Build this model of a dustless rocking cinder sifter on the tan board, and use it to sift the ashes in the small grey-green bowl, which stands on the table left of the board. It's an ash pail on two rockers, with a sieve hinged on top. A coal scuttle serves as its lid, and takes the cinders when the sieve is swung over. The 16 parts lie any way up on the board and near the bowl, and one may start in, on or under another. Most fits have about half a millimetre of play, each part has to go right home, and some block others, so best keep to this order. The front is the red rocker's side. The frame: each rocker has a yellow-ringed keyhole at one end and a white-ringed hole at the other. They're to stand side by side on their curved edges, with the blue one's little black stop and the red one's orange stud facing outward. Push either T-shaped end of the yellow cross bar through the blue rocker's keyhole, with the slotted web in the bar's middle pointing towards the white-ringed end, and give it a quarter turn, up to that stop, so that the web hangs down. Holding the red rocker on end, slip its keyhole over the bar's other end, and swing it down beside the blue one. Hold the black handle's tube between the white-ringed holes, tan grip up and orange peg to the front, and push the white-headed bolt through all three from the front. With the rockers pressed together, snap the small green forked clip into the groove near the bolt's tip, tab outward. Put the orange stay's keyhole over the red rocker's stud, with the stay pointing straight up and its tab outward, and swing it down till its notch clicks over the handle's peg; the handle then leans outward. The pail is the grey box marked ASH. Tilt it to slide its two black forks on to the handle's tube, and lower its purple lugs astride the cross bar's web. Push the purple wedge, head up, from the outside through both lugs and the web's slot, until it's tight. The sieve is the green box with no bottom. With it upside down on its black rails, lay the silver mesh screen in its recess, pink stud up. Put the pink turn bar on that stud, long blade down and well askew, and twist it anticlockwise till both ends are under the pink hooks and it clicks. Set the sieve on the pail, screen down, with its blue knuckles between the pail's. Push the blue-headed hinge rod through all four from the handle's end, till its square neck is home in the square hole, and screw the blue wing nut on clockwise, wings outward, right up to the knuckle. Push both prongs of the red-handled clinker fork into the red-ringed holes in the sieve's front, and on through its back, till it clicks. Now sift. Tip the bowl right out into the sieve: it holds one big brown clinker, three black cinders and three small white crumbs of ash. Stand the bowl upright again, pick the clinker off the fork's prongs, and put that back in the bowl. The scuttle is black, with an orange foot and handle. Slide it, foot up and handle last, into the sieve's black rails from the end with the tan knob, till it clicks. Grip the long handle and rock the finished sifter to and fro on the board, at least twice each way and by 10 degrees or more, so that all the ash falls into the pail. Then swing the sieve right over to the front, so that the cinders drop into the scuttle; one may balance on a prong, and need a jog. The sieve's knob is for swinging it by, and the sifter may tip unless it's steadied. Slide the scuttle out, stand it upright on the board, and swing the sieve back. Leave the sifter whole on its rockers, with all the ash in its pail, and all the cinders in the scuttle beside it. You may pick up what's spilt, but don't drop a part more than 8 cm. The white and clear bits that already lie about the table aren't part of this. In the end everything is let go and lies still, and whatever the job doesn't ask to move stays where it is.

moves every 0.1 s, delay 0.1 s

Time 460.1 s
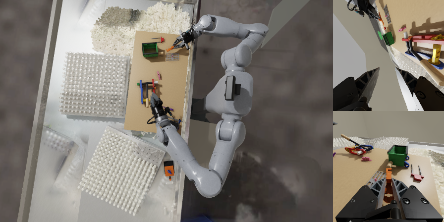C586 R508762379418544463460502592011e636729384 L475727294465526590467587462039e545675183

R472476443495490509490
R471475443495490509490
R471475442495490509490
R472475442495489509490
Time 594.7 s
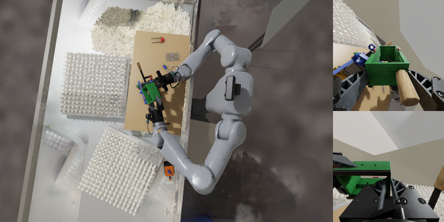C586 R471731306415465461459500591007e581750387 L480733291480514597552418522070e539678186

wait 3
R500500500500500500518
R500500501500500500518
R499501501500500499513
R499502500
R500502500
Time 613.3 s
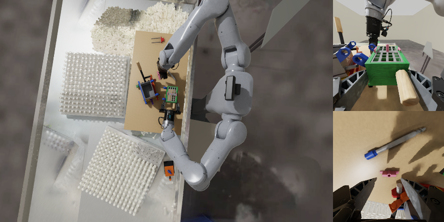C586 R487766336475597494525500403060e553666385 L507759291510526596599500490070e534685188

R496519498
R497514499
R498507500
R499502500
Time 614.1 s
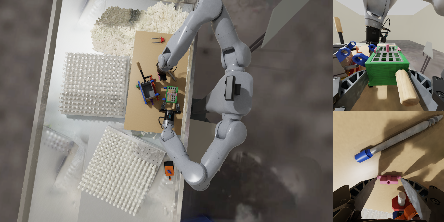C586 R485773335475597494525500403054e549669383 L507759291510526596599500490070e534685188

R499500500500500500460
R499500500500500500460
R500500500500500500460
R500500500500500500460
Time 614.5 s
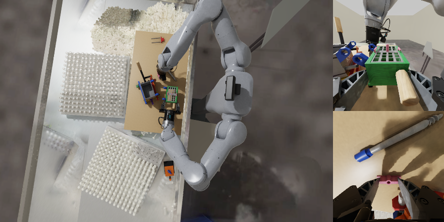C586 R485773335475597494524500403041e549668383 L507759291510526596599500490070e534685188

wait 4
R500491500
R500482499
R503466493500498501490
R506457487500496501490
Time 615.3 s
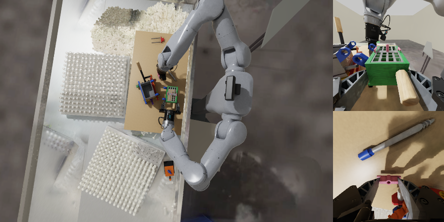C586 R486769335476597494525500403041e550666383 L507759291510526596599500490070e534685188

R511449477499494501490
R515446471499492502490
R518449464500489503490e520465482
R521453461501488502490e519465477
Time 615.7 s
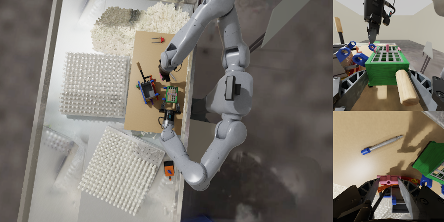C586 R491750325476597490533499406041e557657381 L507759291510526596599500490070e534685188

R525462458501487502490
R527469453500486503490
R527487455500487502490
R524499460501488501490e500484474
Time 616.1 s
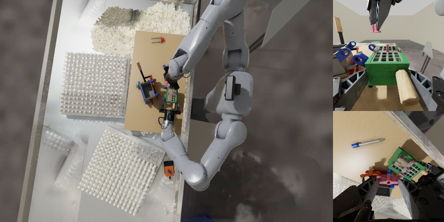C586 R501736307476596486549499413041e562647373 L507759291510526596599500490070e534685188

R519508472501491500490e497488478
R513510482501494501490
R507507492
R503504497
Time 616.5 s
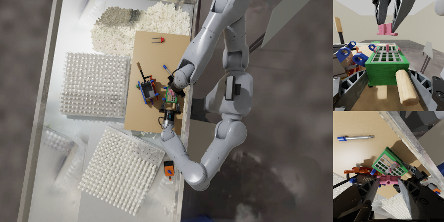C586 R507738297476596484558500419041e561644367 L507759291510526596599500490070e534685188

hold
hold
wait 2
R500505499
R501511499500502501490
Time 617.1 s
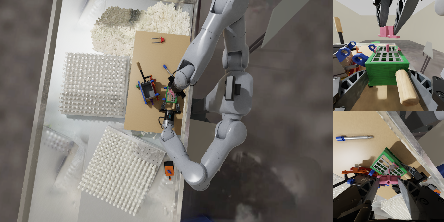C586 R508739297476596484559501419041e560644366 L507759291510526596599500490070e534685188

R502509500
R503505502
R501501502
R501501502
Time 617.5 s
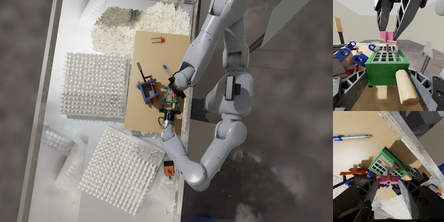C586 R508741296475596484558501418041e559644365 L507759291510526596599500490070e534685187

R501501502
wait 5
R500502500
R499504500499499500490
R499505500
R500505499
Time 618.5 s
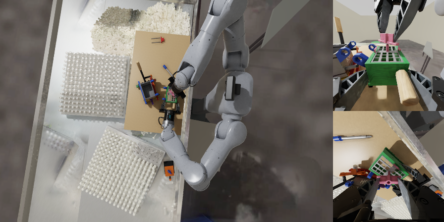C586 R508742297475596484558501418041e559644366 L507759291510526596599500490070e534685187

R500506499
R501508499
R501509500
R500509500
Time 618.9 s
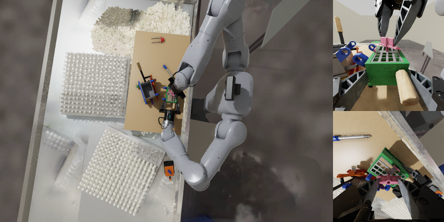C586 R508744296476595483558500418041e558645366 L507759291510526596599500490070e534685187

R500507500
R500505499
R500503499
hold
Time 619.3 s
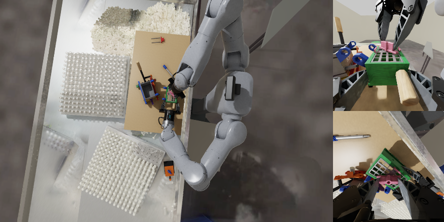C586 R508746297476596483558500418041e556646366 L507759291510526596599500490070e534685187

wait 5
R500501500500491500490
R500502500501483501490
R500501500500483500490
R500500500500485500490
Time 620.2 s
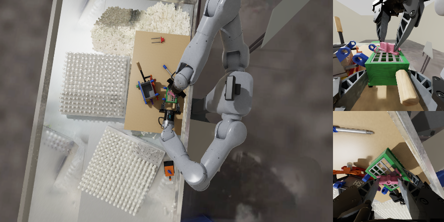C586 R508747296478596481570502429041e555648368 L507759291510526596599500490070e534685187

R500500500499492499490e499504506
Re501499500
hold
hold
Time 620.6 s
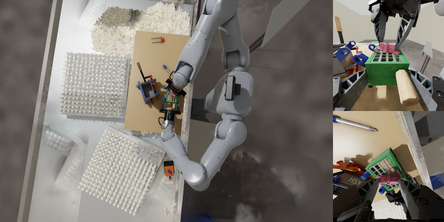C586 R508748296481596478577501437041e554651371 L507759291510526596599500489070e534685187

hold
R500500500499491501490
R501500500498481501490
R501500499497478500490
R501500499498477499490e499506506
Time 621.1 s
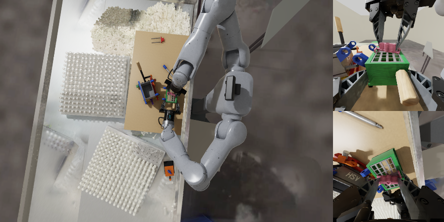C586 R508747296483595474588502452041e554654374 L507759291510526596599500490070e534685187

R501501500499481499490e502494495
R501500500500485500490
R500500500501486500490
R500500500500487500490
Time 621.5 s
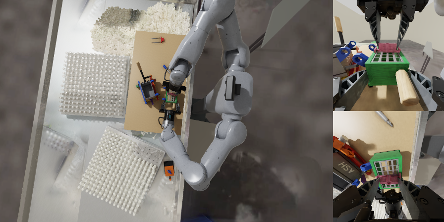C586 R508747296491595469597502478041e553655375 L507759291510526596599500490070e534685187

R500501499500487499490e499495492
R500501499500487499490e499494491
R500500500501492500490
hold
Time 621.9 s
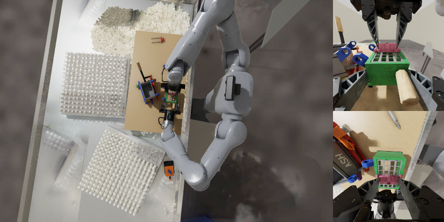C586 R508747296497595469600501495041e553653373 L507759291510526596599500490070e534685187

hold
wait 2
R501500499500500500514
R501500499500500500510
R501500500500500500508
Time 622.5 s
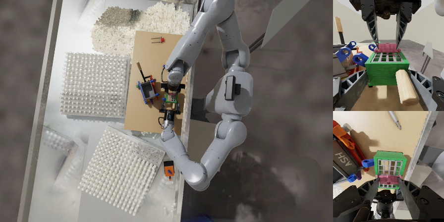C586 R508747296498595469600501496045e553653373 L507759291510526596599500489070e534685187

hold
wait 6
R500490503 L497490492498502502490
R500480507 L494481483496503504490
R493474512502492503500 L488466471493504509490
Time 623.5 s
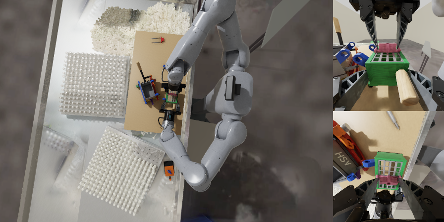C586 R509745297499595469600500497048e554652373 L507756289512528595599501487070e537683186

R488472515505484506500 L485457462490506512490
R482479514508476509500 L480449459488507518490
R479489513511469511500 L476447458486507522490
R479494512512466511500 L474445461484507529490e535492487
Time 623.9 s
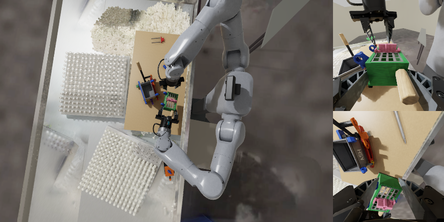C586 R505737303498597477596508526049e557649371 L502740275516544588595517475070e550676180

R479494512512466510500 L472445462484507534490e532496488
R479494512512466510500e499491483 L472447470487507537490
R480495512512466510500e501491486 L473455475488506539490
R480494512513466511500 L476462482491505540490
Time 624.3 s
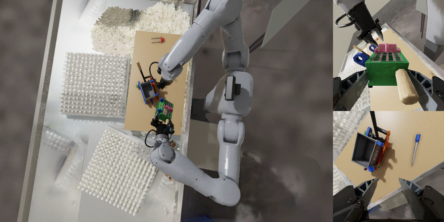C586 R497736308491599492568512572049e556646366 L492720261497566575574551457070e562674176

R480494511512467511500 L478467489494504540490
R482494509510470509500 L481474496496504540490
R486495508509473507500 L483478501498505540490
R490496506506480506500 L485485507500506539490
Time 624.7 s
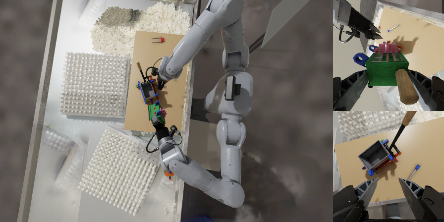C586 R490734313480598501532506595049e557645364 L484710256467565569538576447070e569683171

R494498503503487504500 L486490511501506538490
R497498501501494502500e504496496 L488496517502506538490
R499498499e504494493 L489499520503507538490e508562509
R499498501 L491508526503509537490e510550512
